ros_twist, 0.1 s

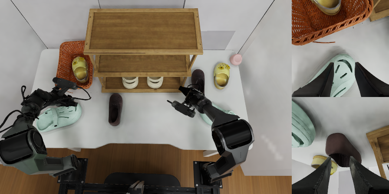R 366 -262 87, 43 -30 -85, 51 86 -4, 29. L 308 368 125, 33 -10 -94, -29 -96 0, 36. Camera -25 -31 1021, 37 2 -93, 4 -100 -1

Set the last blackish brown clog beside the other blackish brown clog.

right_twist: {linear: {x: 0.042, y: -0.075, z: 0.008}, angular: {x: -0.18, y: 0.02, z: 0.42}}
right_gripper: {position: 0.030}
left_twist: {linear: {x: 0.000, y: 0.000, z: 0.000}, angular: {x: 0.00, y: 0.00, z: 0.00}}
left_gripper: {position: 0.036}
